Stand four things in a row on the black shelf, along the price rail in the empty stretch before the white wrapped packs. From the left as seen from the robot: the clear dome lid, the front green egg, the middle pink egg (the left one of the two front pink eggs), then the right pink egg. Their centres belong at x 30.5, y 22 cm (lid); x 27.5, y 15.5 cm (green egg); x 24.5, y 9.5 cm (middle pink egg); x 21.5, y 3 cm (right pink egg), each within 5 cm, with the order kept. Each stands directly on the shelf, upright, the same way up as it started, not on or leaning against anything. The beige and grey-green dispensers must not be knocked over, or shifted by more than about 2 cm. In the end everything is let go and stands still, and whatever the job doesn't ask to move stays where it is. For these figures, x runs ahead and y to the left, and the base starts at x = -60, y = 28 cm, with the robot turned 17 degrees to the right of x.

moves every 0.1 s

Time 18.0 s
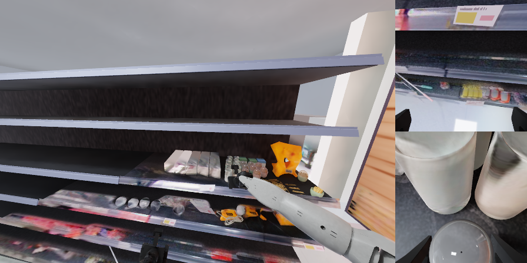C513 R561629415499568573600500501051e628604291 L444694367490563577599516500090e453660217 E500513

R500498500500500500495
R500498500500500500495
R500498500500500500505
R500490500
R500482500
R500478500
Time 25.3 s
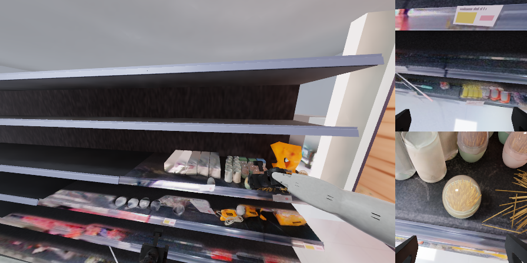C513 R585610394500568573600500501077e657580273 L444694367490563577599516500090e453660217 E500513

R501498499
R500496500
R502496500
R501497500
R501498500
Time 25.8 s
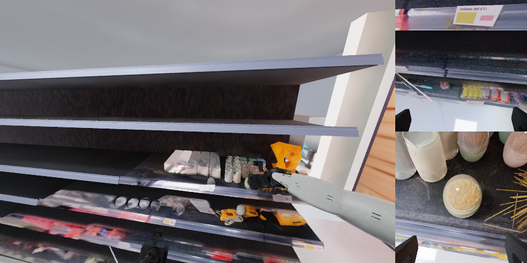C513 R585610394500568573600500501077e657579273 L444694367490563577599516500090e453660217 E500513

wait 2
R500506508
R500512516
R501519524
R496525525
R496528526
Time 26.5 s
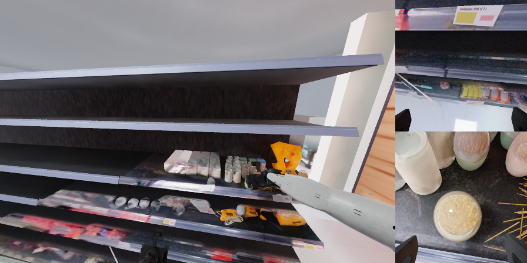C513 R586617403499567574600500501077e653582277 L444694367490563577599516500090e453660217 E500513

R497524524
R498514516
R497510512
R497510512
R499509509
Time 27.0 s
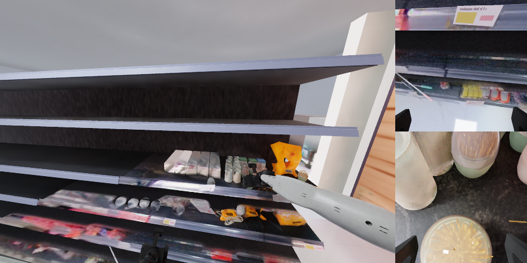C513 R586624411500567574600500500077e649585282 L444694367490563577599516500090e453660217 E500513

R498505503499500499495
R498501500499500499495
R498499500500500500490
R499500500500500500490
R499500500500500499490
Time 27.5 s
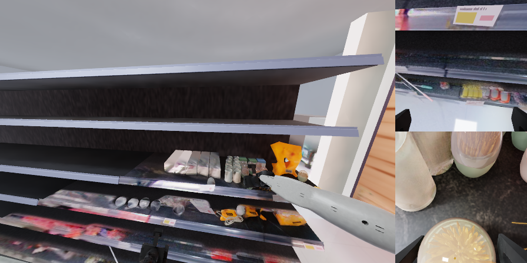C513 R586625411500568574600500500062e648585282 L444694367490563577599516500090e453660217 E500513

R499499500500500500490
R499499500500500500490
R500499500500500500490
R500499500500500500490
R500499500500500500495
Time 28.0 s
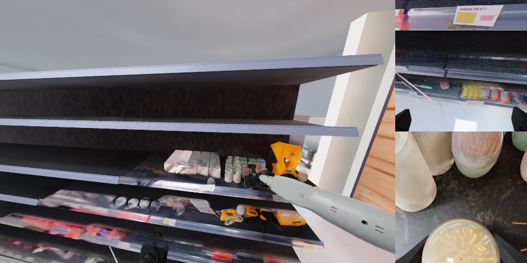C513 R585625411500568574600500500053e648585283 L444694367490563577599516500090e453660217 E500513

R500499500500500500495
R500499500500500500495
R500499500500500500505
R500490500
R500482499
R501479500
R500477501
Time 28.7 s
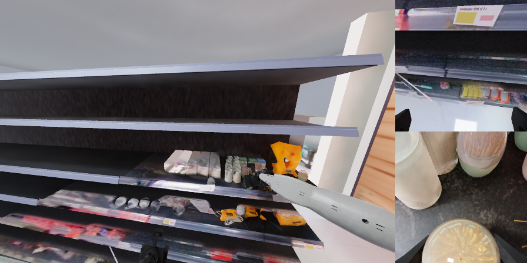C513 R584622411500568573600500501053e648585283 L444694367490563577599516500090e453660217 E500513

R501482502
R501490501
R502496500
R502497500
R502497500
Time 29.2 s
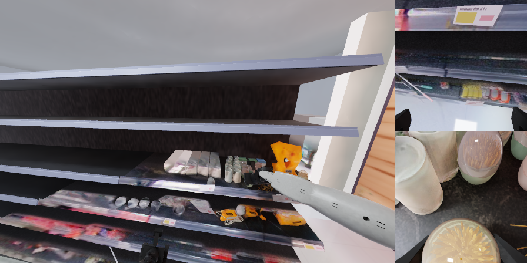C513 R584619411500568573600500501053e648584283 L444694367490563577599516500090e453660217 E500513

R502497500
R501497500
R500497500
R500498500
R500498501
R500498501
hold
R499498500
R499498500
R500498500
hold
R490498501
R480498501
R465498501
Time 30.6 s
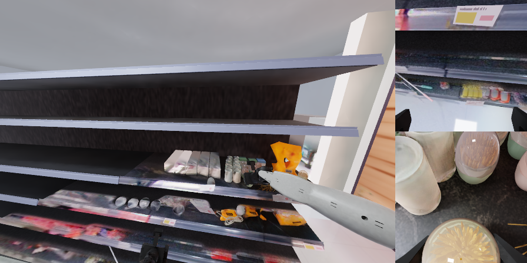C513 R583619411502568573600498499053e646584285 L444694367490563577599516500090e453660217 E500513

R450498501
R440498503
R437499505500497501500
R438500508500493501500
R443499511500491500500
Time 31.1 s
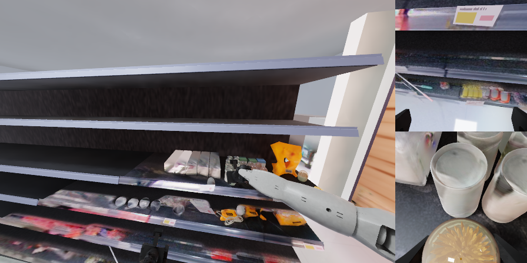C513 R555619414496568573600500505053e633587296 L444694367490563577599516500090e453660217 E500513

R455502511500491500500
R465504510500491500500
R478508507500494500500
R490512505
R495514503
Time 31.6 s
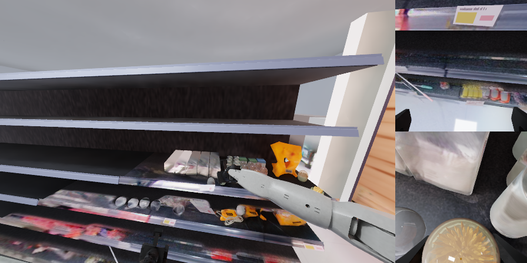C513 R542621418489568573599500515053e625588301 L444694367490563577599516500090e453660217 E500513

R497515502
R498512500
R497506498
R498502499500500500514
R499501499500500500513
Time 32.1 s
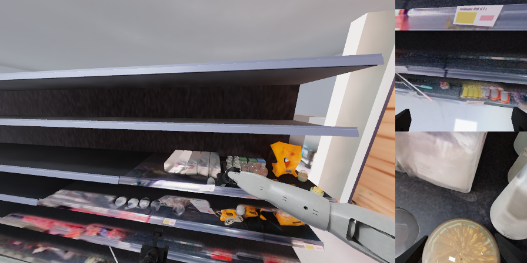C513 R542625418489568573599500515061e624589301 L444694367490563577599516500090e453660217 E500513

R499501499500500500508
R498501499
hold
hold
hold
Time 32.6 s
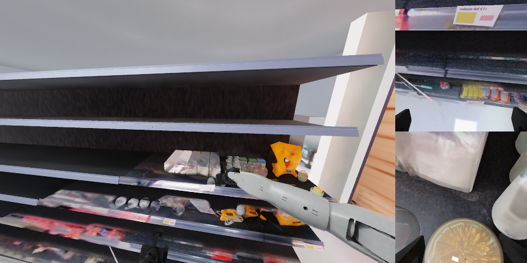C513 R542625418489568573599500515065e624589301 L444694367490563577599516500090e453660217 E500513

hold
hold
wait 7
R501492493
R503484485
R504474474
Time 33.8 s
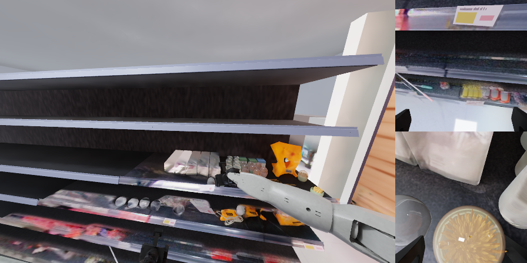C513 R540623413489568572599500516065e626589300 L444694367490563577599516500090e453660217 E500513

R510467470
R523466473500502500500
R532467477500503500500
R548479494500506499500
R560491509501509499500e526483483
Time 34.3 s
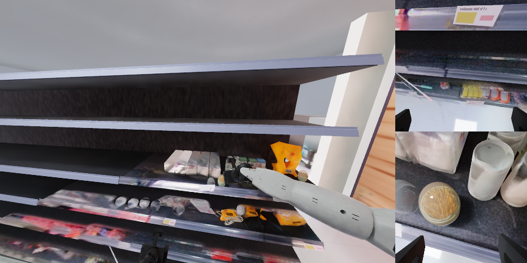C513 R553610404492568573599501510065e638584293 L444694367490563577599516500090e453660217 E500513

R564497515500510499500e522485484
R563496516500510499500
R561494516500509500500
R561497515500509500500
R562497514500510499500
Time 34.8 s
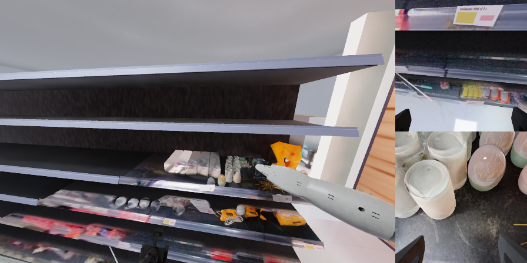C513 R582611411504568573600500494065e646580286 L444694367490563577599516500090e453660217 E500513

R561496514500510499500
R553496513500508500505
R547495512500507500505
R535495508501505500500
R525495506501503500500
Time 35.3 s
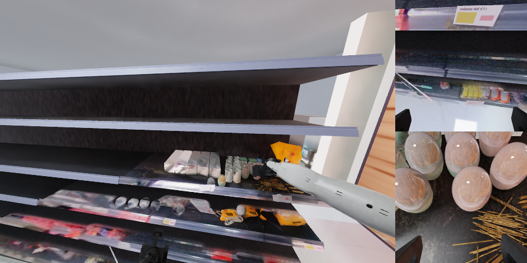C513 R604612417513568572598500482069e649579283 L443694367490563577599516500090e453660217 E500513

R513496503
R506496501
R502495500
R501495501
R501495501
R501495501
R501496500
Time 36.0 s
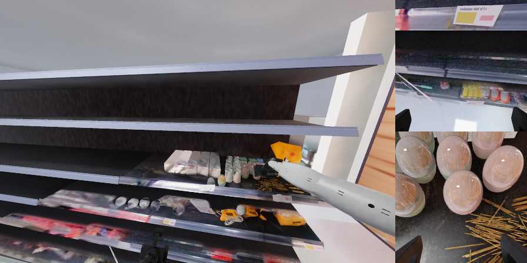C513 R607611417514568572598500481069e650579283 L443694367490563577599516500090e453660217 E500513

R501497500
hold
R501498500
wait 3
R502505508500502499500
R503512516500504499500
R505519523500504500505
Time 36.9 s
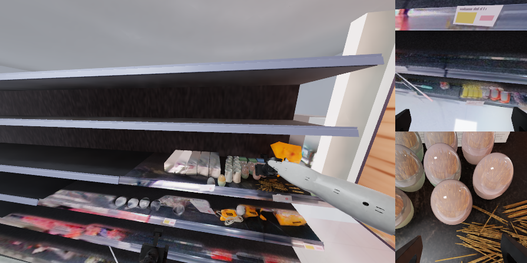C513 R611612422518567572597499477070e648579285 L443694367490563577599516500090e453660217 E500513

R498524526500503501505
R496517516
R498518515
R500521520
R506516515
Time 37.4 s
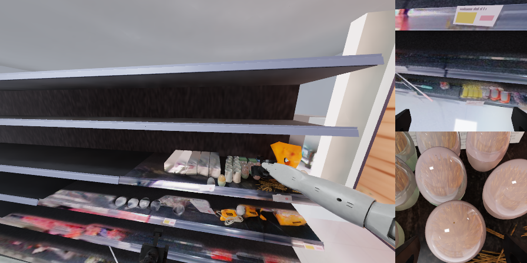C513 R612622431519568571597500475073e641582291 L443694367490563577599516500090e453660217 E500513

R501511510
R496510511
R497507509500499500495
R498504503499500500495
R497500500500500500490
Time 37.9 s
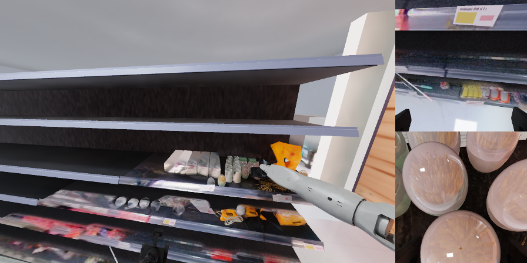C513 R612626435518568571597500475067e638584294 L443694367490563577599516500090e453660217 E500513

R497499500500500500490
R499499500500500500490
R499499500500500500490
R499499500500500500490
R499499500500500500490
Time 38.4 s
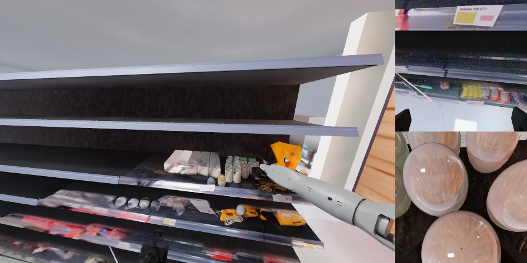C513 R612625435518568571597500475053e638584294 L443694367490563577599516500090e453660217 E500513

R500499500500500500495
R500499500500500500495
R500499500500500500495
R500499500500500500505
R499494495
R498489490
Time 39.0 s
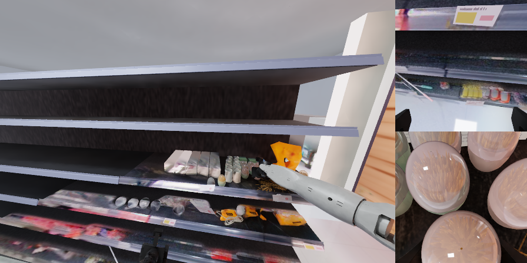C513 R610625434518568571597499476053e638583293 L443694367490563577599516500090e453660217 E500513

R494485486
R499484485
R502484488
R501488490
R500493495
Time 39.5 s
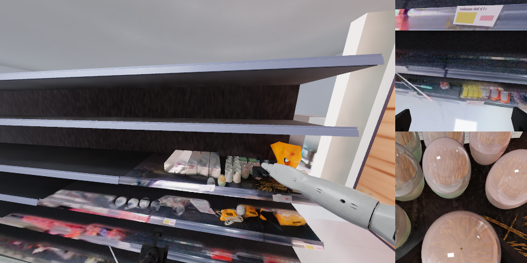C513 R609620428518568571597499476053e642582290 L443694367490563577599516500090e453660217 E500513

R500495498
R500497500
R501497500
R501497500
R501497500
R501497500
R500498500
R500498500
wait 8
R492498495
R483498491
R470499485
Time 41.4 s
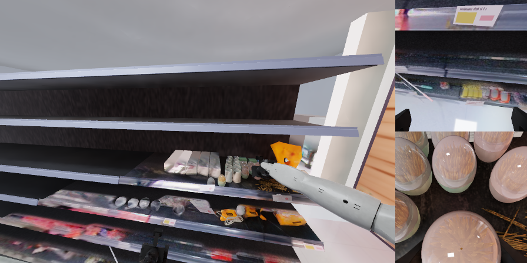C513 R605618425519568571597499475053e643582289 L443694367490563577599516500090e453660217 E500513

R464501481
R455503477
R451503476
R448501479500497501500
R444501482500493501500
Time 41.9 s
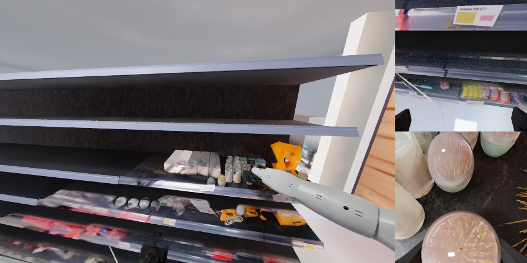C513 R584621413518569570597499477053e642583290 L444694367490563577599516500090e453660217 E500513

R451494491501488500500
R457486500503484501500
R466491505502484500500e496487507
R470501503500485500500e495489507
R479502504500488499500
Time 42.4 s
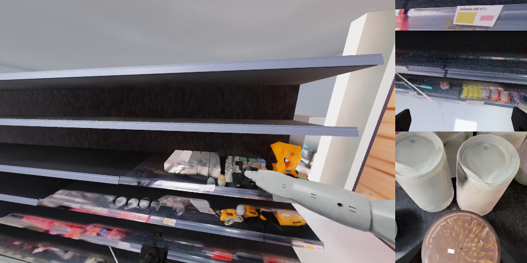C513 R565620412498568573600500503053e640577294 L444694367490563577599516500090e453660217 E500513

R485500505501490500500
R490507503500494500500
R494512503
R495515502
R495516500
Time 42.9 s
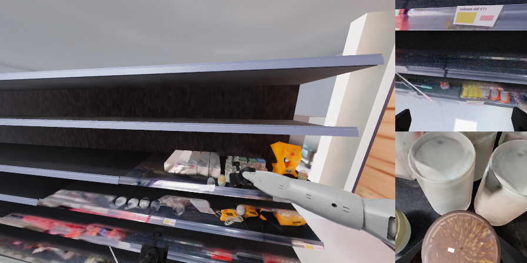C513 R561623414492568573599500510053e639577295 L444694367490563577599516500090e453660217 E500513

R497511500
R499506500
R499501501500500500514
R499501500500500500513
R499501500500500500509
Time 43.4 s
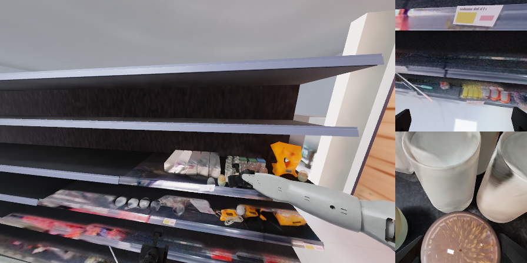C513 R561626414493568573599500510064e638578295 L444694367490563577599516500090e453660217 E500513

hold
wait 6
R501492493
R501484485
R502474474
R507467468
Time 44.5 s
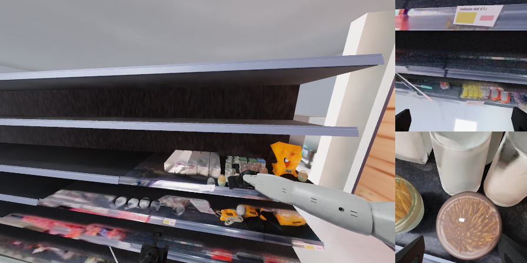C513 R559621406492569572599500511065e642577292 L444694367490563577599516500090e453660217 E500513

R520462473501499500500
R531464480501497500500
R548478499500497499500
R559490514500496499500
R563495523500496499505
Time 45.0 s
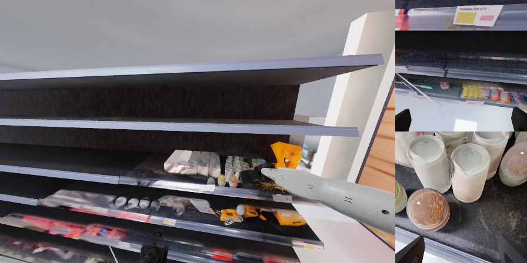C513 R575610404485567572598501520066e653571282 L444694367490563577599516500090e453660217 E500513

R562496522500496499505
R561498521500496499505
R559496521500496499500
R560495521499496499500
R560494521500495499500
